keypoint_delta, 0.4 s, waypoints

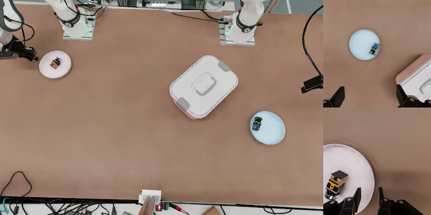R -724 974 614, 17 99 -1, -98 17 4, 34. L 550 627 274, -4 100 5, -100 -4 -6, 89. Camera 1052, 1 95 31, 100 -1 0

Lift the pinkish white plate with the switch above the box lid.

R504553500501499502501499502
